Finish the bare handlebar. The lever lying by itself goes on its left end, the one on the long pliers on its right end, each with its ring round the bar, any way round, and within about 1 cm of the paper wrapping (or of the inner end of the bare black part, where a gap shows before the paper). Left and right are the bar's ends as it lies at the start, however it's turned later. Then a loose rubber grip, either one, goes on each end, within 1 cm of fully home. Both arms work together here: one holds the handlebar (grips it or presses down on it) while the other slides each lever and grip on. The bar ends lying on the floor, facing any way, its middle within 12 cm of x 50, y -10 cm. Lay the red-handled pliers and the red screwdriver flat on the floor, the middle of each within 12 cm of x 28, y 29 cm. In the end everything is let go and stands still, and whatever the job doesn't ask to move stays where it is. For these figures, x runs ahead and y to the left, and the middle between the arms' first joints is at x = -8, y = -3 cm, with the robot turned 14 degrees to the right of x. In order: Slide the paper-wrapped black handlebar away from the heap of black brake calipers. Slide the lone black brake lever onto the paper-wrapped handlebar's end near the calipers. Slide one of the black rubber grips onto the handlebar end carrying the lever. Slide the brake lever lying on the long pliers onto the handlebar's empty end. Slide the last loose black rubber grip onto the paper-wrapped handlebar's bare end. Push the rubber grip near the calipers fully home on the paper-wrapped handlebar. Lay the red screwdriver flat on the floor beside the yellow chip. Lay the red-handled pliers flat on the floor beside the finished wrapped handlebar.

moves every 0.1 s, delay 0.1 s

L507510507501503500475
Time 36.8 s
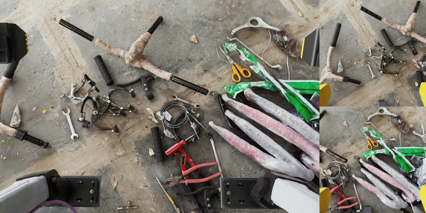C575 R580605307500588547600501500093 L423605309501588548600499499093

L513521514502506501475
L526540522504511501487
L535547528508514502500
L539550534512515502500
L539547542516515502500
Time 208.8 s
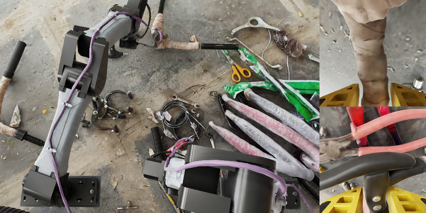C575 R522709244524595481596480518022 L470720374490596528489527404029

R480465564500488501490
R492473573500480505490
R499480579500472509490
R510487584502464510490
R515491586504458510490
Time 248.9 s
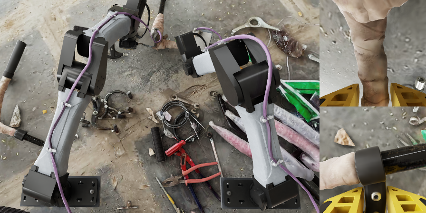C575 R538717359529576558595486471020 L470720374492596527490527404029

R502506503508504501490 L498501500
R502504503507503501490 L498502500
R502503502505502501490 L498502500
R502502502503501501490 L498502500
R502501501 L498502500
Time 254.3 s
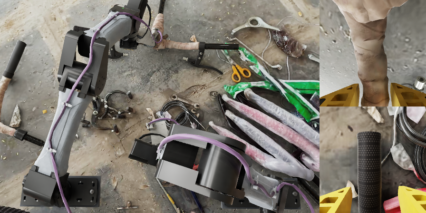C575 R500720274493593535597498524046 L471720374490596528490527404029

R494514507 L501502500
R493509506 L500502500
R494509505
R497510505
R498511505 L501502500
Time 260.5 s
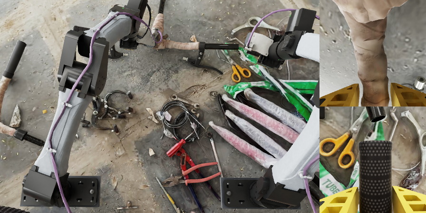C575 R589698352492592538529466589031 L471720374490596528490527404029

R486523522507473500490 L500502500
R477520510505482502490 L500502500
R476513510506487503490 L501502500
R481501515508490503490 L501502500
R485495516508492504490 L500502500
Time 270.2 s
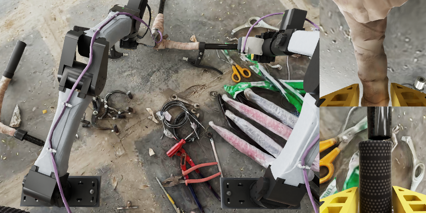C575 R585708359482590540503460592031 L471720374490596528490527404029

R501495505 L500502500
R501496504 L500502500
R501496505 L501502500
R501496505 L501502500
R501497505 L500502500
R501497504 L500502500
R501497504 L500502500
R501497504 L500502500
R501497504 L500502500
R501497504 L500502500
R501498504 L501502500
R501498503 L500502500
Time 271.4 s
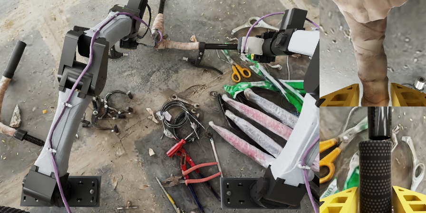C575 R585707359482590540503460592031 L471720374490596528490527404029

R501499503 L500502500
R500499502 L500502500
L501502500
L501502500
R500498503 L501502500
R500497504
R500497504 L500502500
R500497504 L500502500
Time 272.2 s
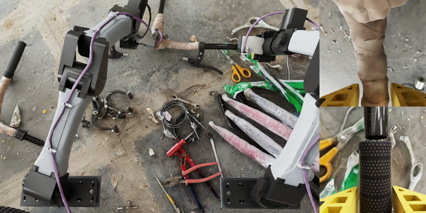C575 R585707360482589541503459591031 L471720374490596528490527404029

R500500501 L500502500
R499501498 L500502500
R499501498 L500502500
R499502498 L501502500
R499502498 L500502500
R499502498 L500502500
R499502498 L500502500
R500502498 L501502500
R499502498 L500502500
R500502498 L500502500
R499502498 L500502500
R499502498 L500502500
R499502498 L501502500
R499501498 L501502500
R500501498 L500502500
R499501498 L500502500
R499501498 L500502500
R500501498 L501502500
R500501498 L500502500
R499501498 L500502500
R500501498 L500502500
R500501498 L500502500
R500501498 L501502500
L500502500
L500502500
L500502500
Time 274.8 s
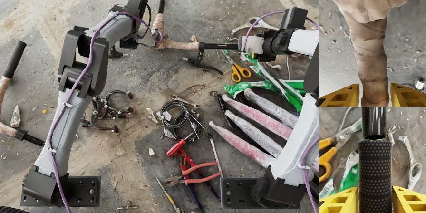C575 R585707360482589541503459591031 L471720374490596528490527404029

L500502500
R495500500500498501490 L501502500
R490500501500497501490 L501502500
R487500501500496501490 L500502500
R485500501500496501490 L500502500
R489500501500497501490 L500502500
R489500501500497501490 L501502500
R489500501500497501490 L500502500
R489500501500497501490 L500502500
R489500501500497501490 L501502500
R489500501500497501490 L500502500
R489500501500497502490 L500502500
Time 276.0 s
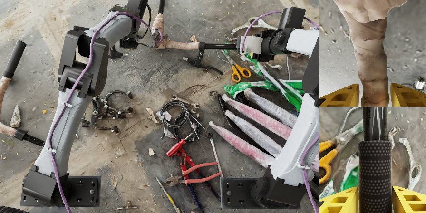C575 R584707360483590541502459591031 L471720374490596528490527404029

R490500501500497502490 L501502500
R490500501500497502490 L500502500
R490500501500497502490 L500502500
R499500500500499502490 L501502500
R509500499500501502490 L501502500
R511500499500502502490 L500502500
R513500498500502502490 L500502500
R512500498500502502490 L501502500
R510500499 L501502500
R507500499500501502490 L501502500
R505500499 L500502500
R506500499 L500502500
R506500499 L500502500
R506500499 L501502500
R506500499 L501502500
R506500499 L501502500
R506500499 L500502500
R505500499 L500502500
R503500500 L501502500
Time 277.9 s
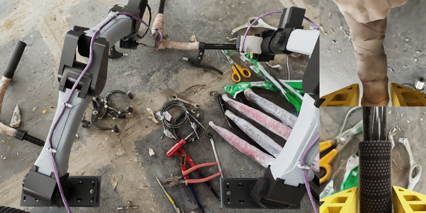C575 R584707360482590541502459591031 L471720374490596528490527404029

R502501500 L501502500
R502501500 L500502500
R502501500 L500502500
R502501500 L501502500
R502501500 L501502500
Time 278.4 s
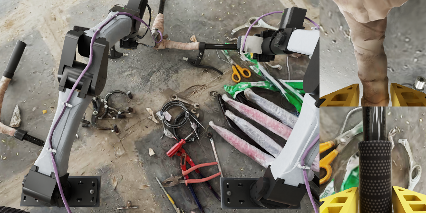C575 R584707360481589541503459591031 L471720374490596528490527404029

R502501500 L500502500
L500502500
L501502500
L501502500
L500502500
L500502500
L501502500
L501502500
L500502500
L500502500
L501502500
L501502500
R504501500 L501502500
R506502499 L500502500
R506501501 L500502500
R504499503 L501502500
R502499504 L501502500
R500500503 L500502500
R500503499 L500502500
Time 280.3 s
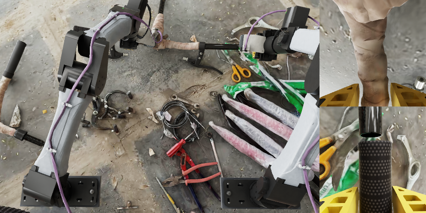C575 R585706361482589541504459591031 L471720374490596528490527404029

R499506496 L501502500
R499506496 L501502500
R499506496 L500502500
R499505496 L500502500
R499505496 L501502500
R499505496 L501502500
R499505496 L501502500
R500504497 L500502500
R500503500 L500502500
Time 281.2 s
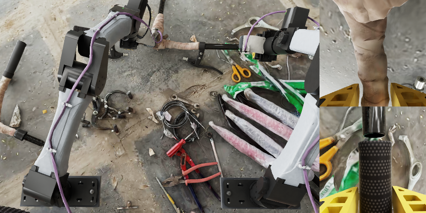C575 R585706360482590540503460591031 L471720374490596528490527404029

L501502500
L501502500
L500502500
L500502500
R500502499 L500502500
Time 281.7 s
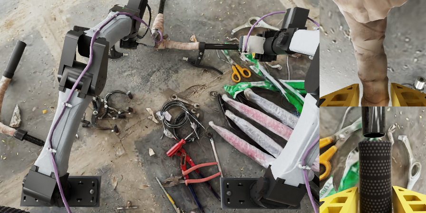C575 R585707360482589541503459591031 L471720374490596528490527404029

R500502499 L501502500
R500502499 L500502500
R500502499 L501502500
R500502499 L501502500
L501502500
L500502500
L500502500
L500502500
L501502500
R494500501500499500490 L501502500
R488500501500498500490 L500502500
R485500502500497500490 L500502500
R486500501 L501502500
R486500501 L501502500
R489500501 L501502500
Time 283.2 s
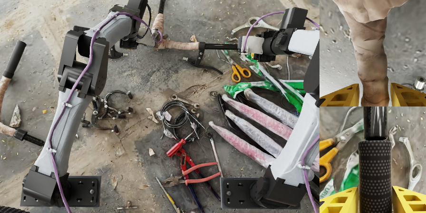C575 R584707360481589541502459591031 L471720374490596528490527404029

R492500501 L500502500
R492500501 L500502500
R492500501 L501502500
R492500501 L501502500
R492500500 L500502500
R493500500 L501502500
R493500500 L500502500
R493500500 L500502500
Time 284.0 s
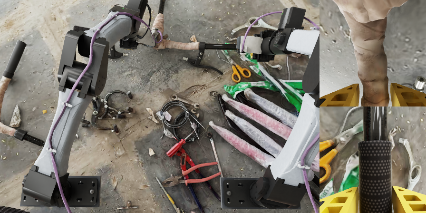C575 R583707361482590541501459591031 L471720374490596528490527404029

R495499499 L501502500
L501502500
R500499499500500503490 L501502500
R498499499 L500502500
R498499499 L501502500
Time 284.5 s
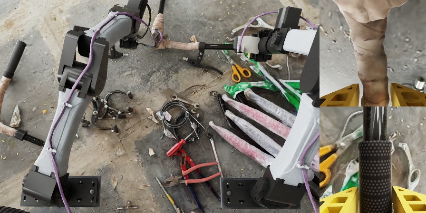C575 R581707361482590541500459591031 L471720374490596528490527404029

R498499499 L501502500
R498499499
R498499499
hold
hold
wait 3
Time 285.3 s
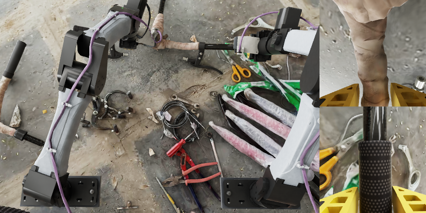C575 R581707361480589541501459591031 L470720374491596528490527404029

hold
hold
R498500500500501498508
R495501500500503496500
R488502500500503495500
R482502502500502494500
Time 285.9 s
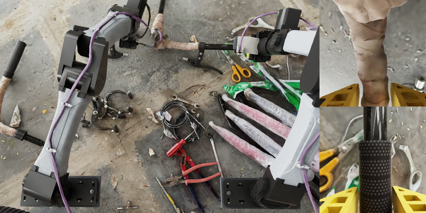C575 R580708360480589541502459591031 L470720374491596528489527404029

R479502505500501493500
R480502506501502493500 L499502499
R480502507501502494500 L499502499
R479504507501503494500 L499502499
R478504508502502495500 L499502499
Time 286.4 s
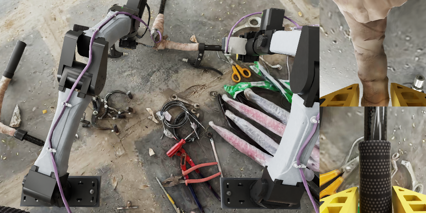C575 R571709360481590539501460592031 L470720375491596528488526404029

R475505509502501495500 L499502499
R473506509502501496500 L499502499
R470506510503500496500 L499502499
R469506511503500496500 L499502499
R469506512503499496500 L499502499
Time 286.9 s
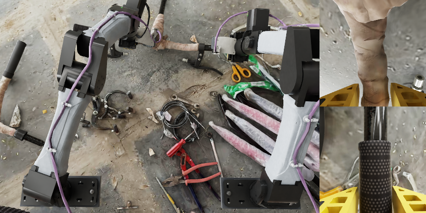C575 R563710361483591539503461592031 L470720375491596528488526404029

R472505512503499497500 L499502499500497500490
R476504512503499497500 L499502499500497500490
R484502511503499496500 L499502499500497500490
R490501510503499496500 L499502499500497500490
R494500510503499496500 L499502499500497500490
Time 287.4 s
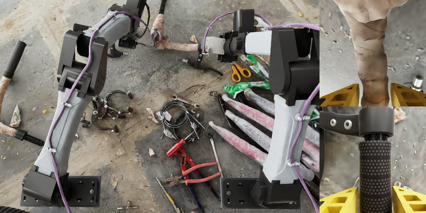C575 R555712361483591539503461592031 L470720375491596527487526404029

R496500509503499496500 L499502499500497500490
R496500509503499496500 L499502499500497500490
R497500509503499496500 L499502499500497500490
R498499509503499496500 L499502499500497500490
R499499508503499497500 L499502499
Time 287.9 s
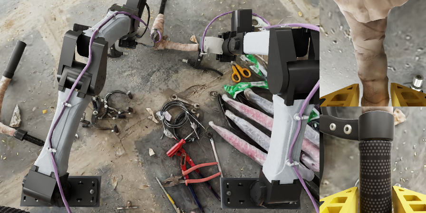C575 R554713362484591539503461592031 L470720375491596527488526404029

R499499508503499497500 L499502499
R499499508503499497500 L499502499
R499499508503499497500 L499502499
R499499507503499497500 L499502499
R499499507504499498500 L499502499
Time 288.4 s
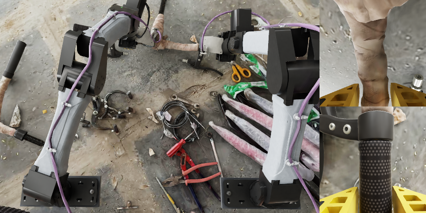C575 R554713362485591538503462592031 L470720375491596527488526404029

R499499506503499499500 L499502499
R499499506503498499500 L499502499
R499499506503498499500
R499499502501499501523 L499502499500498500514
R500500498500500502523 L499502499500498500514
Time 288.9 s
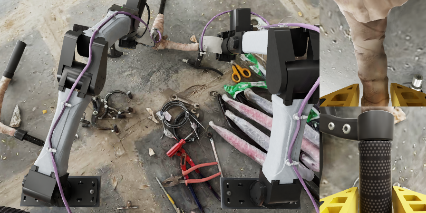C575 R553713363485591539502461592041 L470720375491596527488526404029

R504489491499501502513 L499502499500498500512
R512478486498502502500 L502497504503497499500
R517466478498503501500 L499496505503497498500
R519452475499503501500 L496495505503497498500
R519441474 L494494505503498498500
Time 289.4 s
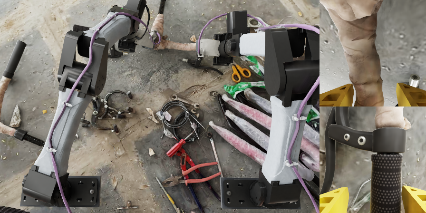C575 R551711359484591538500462592053 L469721373489596525487524404042

R518453478500503501500 L496493505503498498500
R519461471498503501500 L493489507503498497500
R521468462496503501500 L492485509503499497500
R523467453495504501500 L490482512504499496500
R521469464497504501500 L492479514505499496500
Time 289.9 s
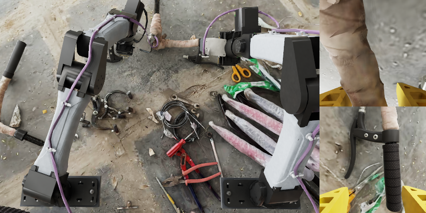C575 R552696350483591539499461592053 L466725371487597523485521403043

R519470467498504501500 L492477516506499495500
R517475466498504501500 L495472520507499495500
R517479460497504500500 L498469523509499494500
R517480464497504500500 L499467524510499494500
R516481471498504501500 L500466525510499494500
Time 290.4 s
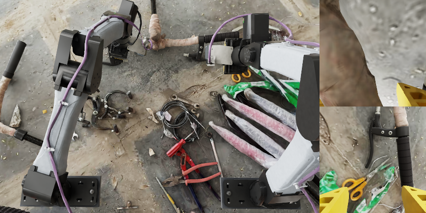C575 R554688340483590539499460592053 L461727368486597518484516403043

R516484475498504501500 L501465527511499494500
R516488475497504501500 L501464528511498494500
R516489476497504500500 L500464528511498494500
R515489477497504500500 L500464529512497494500
R515490479497504500500 L499463529512497494500
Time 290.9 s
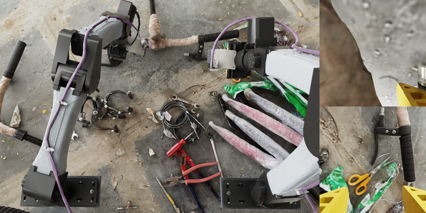C575 R554685337482590540499460592053 L460727368486598517483515403043

R514491482497504500500 L497463529512497495500
R514493483497504500500 L496463530512497495500
R514495484497504500500 L495463530512497495500
R514494484498504500500 L494462531512497495500
R514494485498504500500 L494462531512497495500
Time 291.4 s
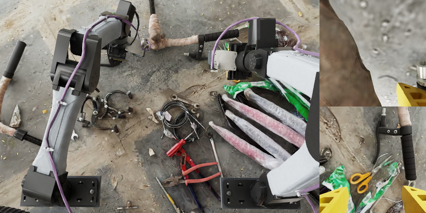C575 R554684336482590539499460592053 L460727367488598517483514403043

R514494485498504500500 L495462531513496495500
R512493490499503501500 L494462531513496496500
R507495494 L494462531513496496500
R503499496 L495462532513496496500
R499502497 L495462532513496496500
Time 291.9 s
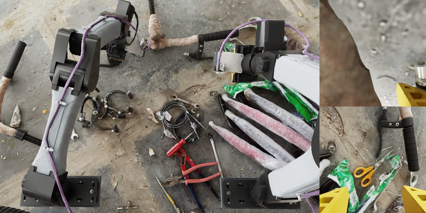C575 R558682333484591539503461592053 L460727367489598516483514403043

R499502498 L495463532513496497500
L496463532513496497500
L498464532513497498500
L499466531513497498500
L502471527512498499500
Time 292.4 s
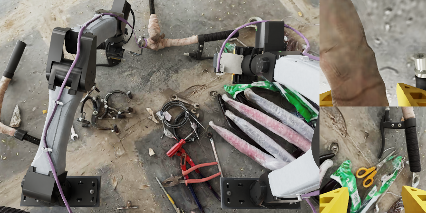C575 R558682332483591538502462592053 L457724369490598517486516402043

L507478523510499499500
L510485518508500499500
L511492514507501498500
L511494512506501498500
L509494512506501498500
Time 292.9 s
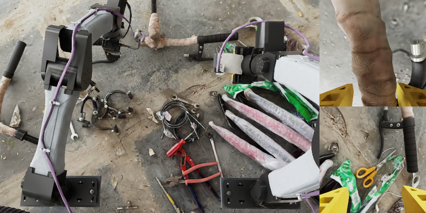C575 R558682332483591538502462592053 L456720372489597521487520403043

L508495510505501498500
L507496506503501498500
L505499502
L505499501
L505499501
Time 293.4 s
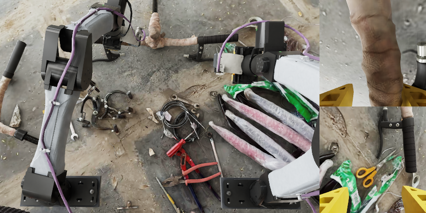C575 R558682332483591538502462592053 L456719374489596525487524404043

L504499501
L504499501
L504499501
L504499501
L504499501500500499516
L503499501500500499516
L502501498499500499509
L498504494
L497504494
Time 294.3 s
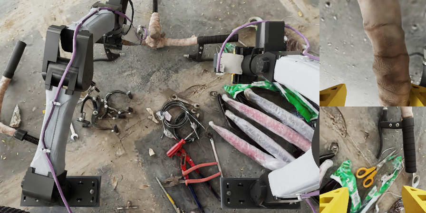C575 R558682332483591538502462592053 L458717376490596528487527405058

L497504494
L497504492
L496505490497499501500
L497499488497499502500
L498494485497499502500
L500487483497499502500
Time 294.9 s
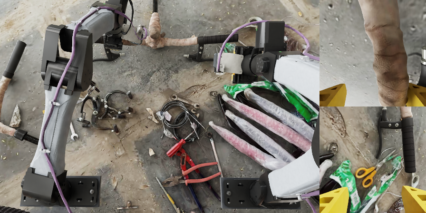C575 R558682332483591539502461592053 L459716376491596528487527405058

L501483482497499502500
L501482482496499503500
L500484481495499503500
L497493477493499504500
L493503473491498504500
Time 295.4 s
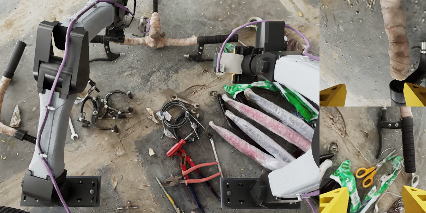C575 R558682332483591539502461592053 L463702377494594534487533407058

L490513471489498505500
L489519472488498505500
L489521474489499505500
L489521475489499505500
L489521476490499505500
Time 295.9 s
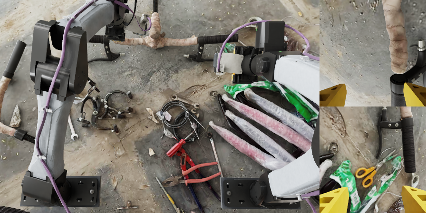C575 R558682332483591539502461592053 L463699375494594534487533407058

L489520477490499505500
L490518480491499505500
L492512486494499504500
L494510492496499503500
L495508494497499502500
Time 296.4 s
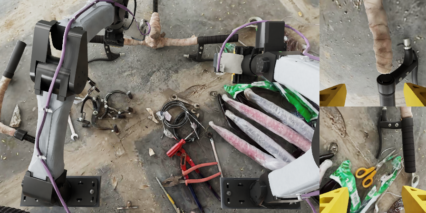C575 R558682332483591539502461592053 L462702371492596528487527404058

L497506497
L498506499
L498506500
L499506500
L499505500
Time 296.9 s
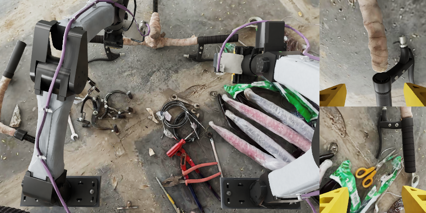C575 R558682332483591539502461592053 L461702370490596526487525404058

L500505500
L500505500
L500505500
L500503500
hold
L501498503
L501498502
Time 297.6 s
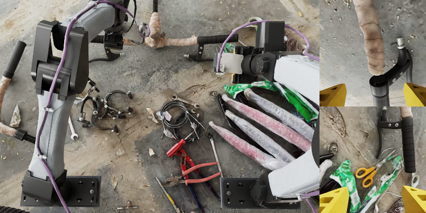C575 R558682332483591539502461592053 L461704369490596525487524404058

L501498502
hold
hold
R487500506499508502514 L489494500501500500460
R474499513499516505514 L477489499501500500460
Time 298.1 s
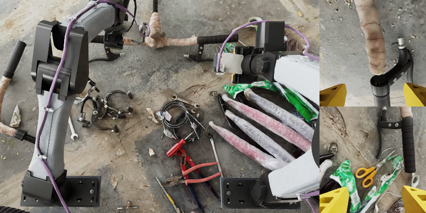C575 R558682332483591538503462592060 L461704369490596525487524404040

R452498525499531511507 L455484498501501498469
R432494538501543515500 L434476501502501496489
R425489548504553520500 L423466511507501492495
R428487550506560523500 L425462520512503489500
R434488548506563525500 L431465520514505487500
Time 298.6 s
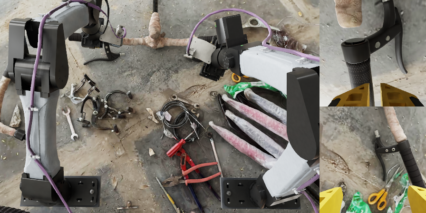C575 R535684339483590540538468587067 L438705365490598519494518402007

R437489546506564527500 L437472518515508487500
R438490545507563530500 L445481515514509488500
R438491543508562531500 L449487515515510490500
R443506546508558531500 L472499515513510493500
R447520549508555530500 L492513514510509495500
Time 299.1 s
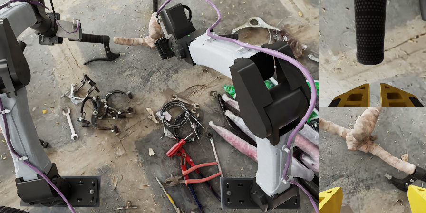C575 R504684358487582556594491534067 L406702369502595530500530405007

R467542546505541521500 L509520511507508496500
R485555542504528513500 L521525508505508497500
R498545532504517506500 L520517506504507497500
R499529526505511504500 L516509505504506498500
R500504523507508503500 L511505504504505498500
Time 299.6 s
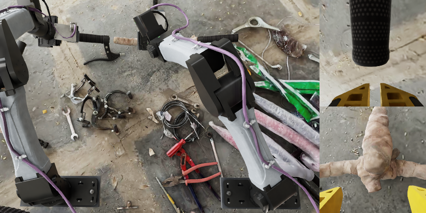C575 R494706368492581558600506505067 L408708371505594533497533406007

R498488523509507503500 L508505502503504498500
R498484519509506502500 L508506500502504498500
R498486515507505501500 L508506499502504498500
R499489513506505501500 L508506499502504498500
R499489513506505501500 L508506499502504498500
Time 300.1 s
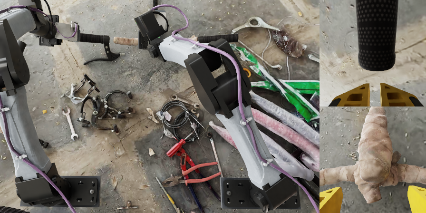C575 R494707370492580559600508503067 L408708372505594535496535406007

R500491511505504501500 L507503500501503498500
R501497506503503500500 L505500502502503498500
R501501501 L503500502
R501503500
R500502499
